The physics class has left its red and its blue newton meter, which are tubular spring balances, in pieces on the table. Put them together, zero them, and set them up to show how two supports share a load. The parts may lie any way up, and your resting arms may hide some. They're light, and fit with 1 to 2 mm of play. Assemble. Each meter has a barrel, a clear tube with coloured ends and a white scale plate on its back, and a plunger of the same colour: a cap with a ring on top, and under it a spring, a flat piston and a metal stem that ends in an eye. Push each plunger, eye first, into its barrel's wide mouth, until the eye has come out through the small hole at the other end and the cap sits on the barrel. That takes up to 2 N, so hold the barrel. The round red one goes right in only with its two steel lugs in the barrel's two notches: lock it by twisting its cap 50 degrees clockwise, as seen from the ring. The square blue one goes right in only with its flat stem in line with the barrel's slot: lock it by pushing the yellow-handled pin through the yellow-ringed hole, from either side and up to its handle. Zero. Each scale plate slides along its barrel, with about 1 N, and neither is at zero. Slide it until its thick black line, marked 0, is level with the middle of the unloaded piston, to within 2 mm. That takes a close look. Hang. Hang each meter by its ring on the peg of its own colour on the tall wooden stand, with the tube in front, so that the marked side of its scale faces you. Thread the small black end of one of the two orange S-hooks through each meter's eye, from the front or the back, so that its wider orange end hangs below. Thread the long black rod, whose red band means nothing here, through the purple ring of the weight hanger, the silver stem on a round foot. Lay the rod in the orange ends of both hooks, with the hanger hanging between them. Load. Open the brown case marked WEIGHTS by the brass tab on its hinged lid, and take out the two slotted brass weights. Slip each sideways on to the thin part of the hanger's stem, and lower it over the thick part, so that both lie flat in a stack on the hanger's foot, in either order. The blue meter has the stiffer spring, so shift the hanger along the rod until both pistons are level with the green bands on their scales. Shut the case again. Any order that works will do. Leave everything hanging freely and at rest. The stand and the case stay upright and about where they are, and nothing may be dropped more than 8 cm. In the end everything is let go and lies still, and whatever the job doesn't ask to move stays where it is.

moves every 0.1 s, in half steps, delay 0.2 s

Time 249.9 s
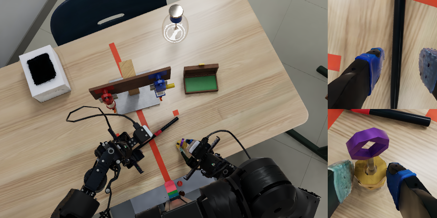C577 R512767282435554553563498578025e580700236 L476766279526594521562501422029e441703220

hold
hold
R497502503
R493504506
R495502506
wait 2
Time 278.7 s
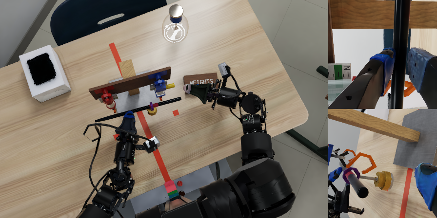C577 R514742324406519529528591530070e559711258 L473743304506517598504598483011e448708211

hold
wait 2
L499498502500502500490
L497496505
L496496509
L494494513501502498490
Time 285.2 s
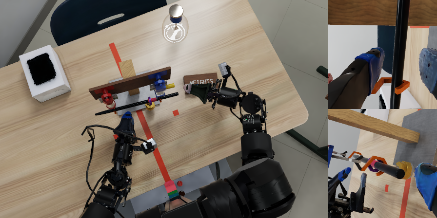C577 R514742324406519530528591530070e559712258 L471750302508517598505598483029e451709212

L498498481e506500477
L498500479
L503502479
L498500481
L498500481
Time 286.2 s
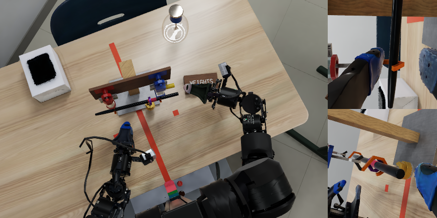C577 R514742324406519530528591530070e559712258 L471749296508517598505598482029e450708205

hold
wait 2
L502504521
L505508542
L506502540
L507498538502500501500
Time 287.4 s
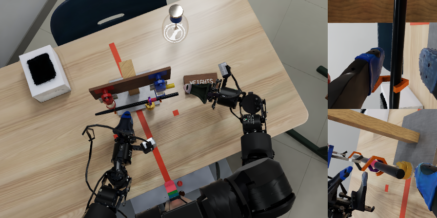C577 R514742324406519530528591530070e559712258 L470751306507517598503599483029e453711213

L506500520e517508512
L504502520
L508506517
L504502515
L504498511500500500471
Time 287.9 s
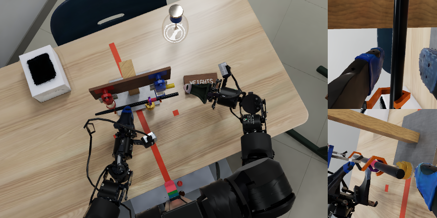C577 R514742324406519530528591530070e559712258 L470752309506517598502598482029e455712216

L504498506500500500471
L505498504500502500483
L503498503500502500490
L503498503500500500490
L504500502500500500490
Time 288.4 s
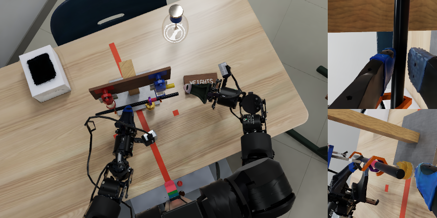C577 R514742324406519530528591530070e559712258 L470752310506517598502598483011e456712217

L504500502
hold
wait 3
L500492500
L501484498
L501476498
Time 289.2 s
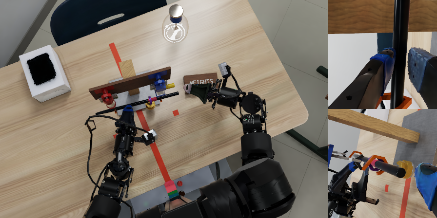C577 R514742324406519530528591530070e559712258 L471752311506518598502598482011e456712217

L500480496
L498480495
L499476497
L495484497
L493490497
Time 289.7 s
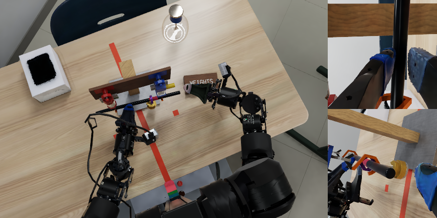C577 R514742324406519530528591530070e559712258 L472747311507519598502598481011e454711215

L491494496
L492492498
L496498500
L498502499
L498508499
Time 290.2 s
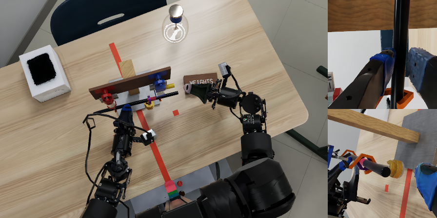C577 R514742324406519530528591530070e559712258 L470747310506519598501598481011e453711214

L502510501
L503510503
L503510503
L501506503
L502508501
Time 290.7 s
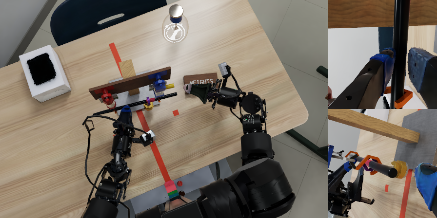C577 R514742324406519530528591530070e559712258 L469750310506518598501598482011e454711215

L502510501
L502508501
L504504500
hold
hold
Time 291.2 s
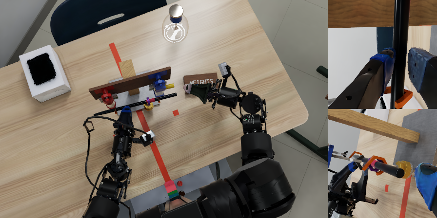C577 R514742324406519530528591530070e559712258 L469752310506518598502598482011e455712216

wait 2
L498492499
L496484498
L497478497501498498490
L495480496500498496490
L497480497
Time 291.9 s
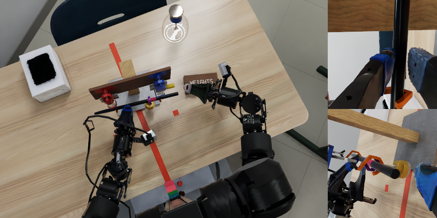C577 R514742324406519530528591530070e559712258 L470750310507517598502598483011e455711216

L495476497
L496482498
L496490498
L496494500
L497494501
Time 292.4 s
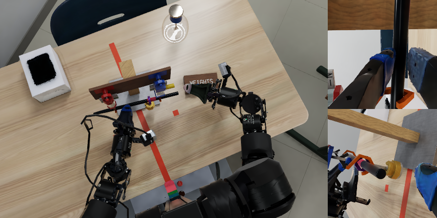C577 R514742324406519530528591530070e559712258 L470747310507518598503598482011e453711214

L497494501
L497494501
L497494501
L497496501
hold
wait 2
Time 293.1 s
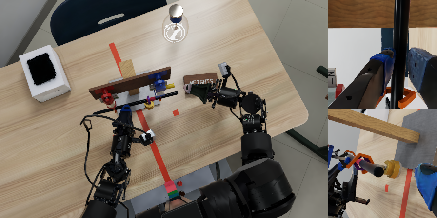C577 R514742324406519530528591530070e559712258 L470746310507518598504598482011e453711214

L500498500
L499498502
L499502502
L502508501
L502514501
L504516502
L505516503
L505516503
L505514503
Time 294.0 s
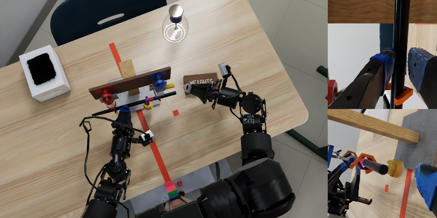C577 R514742324406519530528591530070e559712258 L469748309505517598504598483011e454711214

L506514501
L506516501
L506516501
L506510501
L506506501
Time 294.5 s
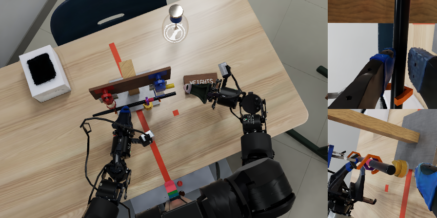C577 R514742324406519530528591530070e559712258 L469751310505517598504598483011e455711215

L504506500
L504506500
L504506500
L504504500
hold
hold
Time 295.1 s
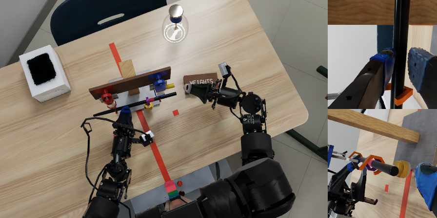C577 R514742324406519530528591530070e559712258 L469751310505517598504598483011e455712216

hold
L500502500500502500519
L500500500500502500519
L498500499500500500516
hold
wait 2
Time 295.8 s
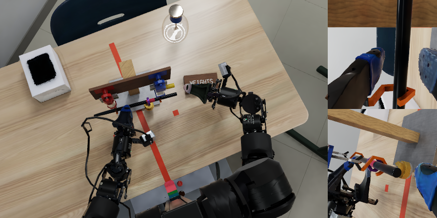C577 R514742324406519530528591530070e559712258 L469751310507517598504598483029e455712216

hold
L498496481
L494492464500498500500
L493496453
L495498454
L496498461
L496498476
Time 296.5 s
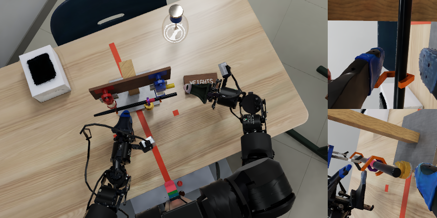C577 R514742324406519530528591530070e559712258 L469750304506517598505598483029e453711211

L493498481
L495494482
L495496482e508498477
L498498481e510500478
L498498481
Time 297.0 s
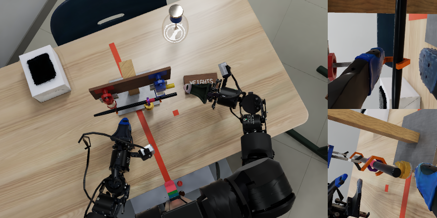C577 R514742324406519530528591530070e559712258 L469749299506517598504598483029e452709206

L504498482
L498498486
L498500490
L497498497
hold
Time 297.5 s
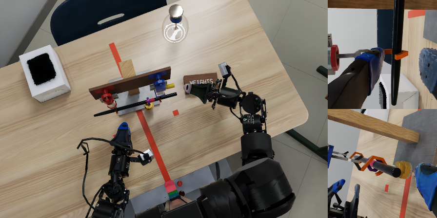C577 R514742324406519530528591530070e559712258 L469749295506517598505598482029e452708202

hold
hold
R513496500503500495500 L487488481500500500540
R528492497505502489500 L476478461500500500540
R537488497508502486500 L468474446498500499528
R538488498508502486500e505502485 L468478446497500501509
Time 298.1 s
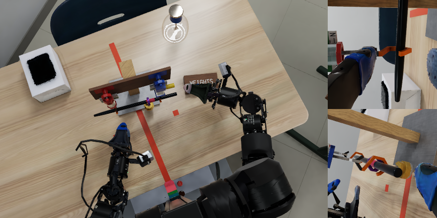C577 R515741324407521530530590531070e559712257 L467746292507516598504599484060e450706199

R531488499508502488500e499502488 L471482454
R526488501506502492500 L475486462
R515496496503500495500 L483492475e501484474
R519496498502500492500 L492498488e510496483
R523496497504500491500 L499502493
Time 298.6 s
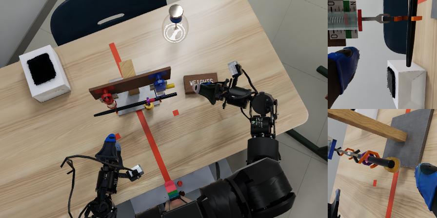C577 R521738324409526532537586536070e561711254 L461741283507517598504598483069e445700192

R523494497504500491500 L508502497
R520496496503500493500 L504500500
R519496498503500493500
R519496498503500493500
R519496498503500493500
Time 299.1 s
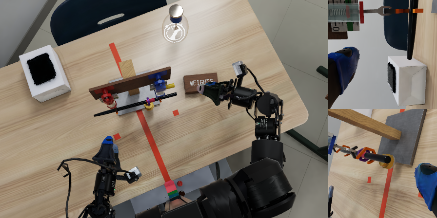C577 R525737323411530533542583538070e563711253 L460741282506517598504598483069e446699190

R515498496501500494500 Le514506493
R510500498 Le514506493
R505500498
R505502498
R504502500
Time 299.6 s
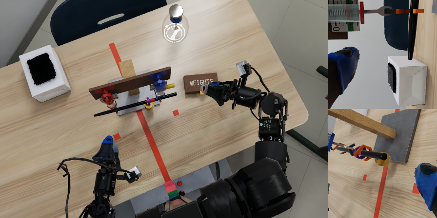C577 R527736323412532534545581539070e565711252 L460741282506517598504598483069e448700189

R503502499
hold
hold
hold
hold
hold
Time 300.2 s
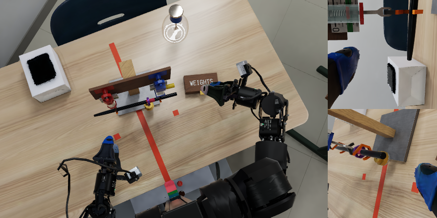C577 R528736323412533534545580539071e565710252 L460741282506517598504598483069e448700189

hold
hold
hold
hold
hold
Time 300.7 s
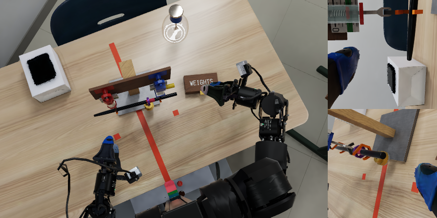C577 R528736323412533534545580539071e565710252 L460741282506517598504598483069e448700189

hold
hold
hold
hold
hold
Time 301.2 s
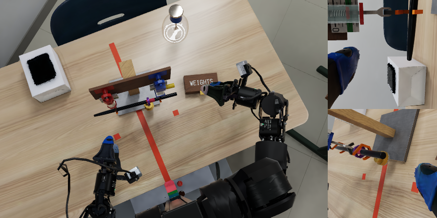C577 R528736323412533534545580539071e565710252 L460741282506517598504598483069e448700189

done
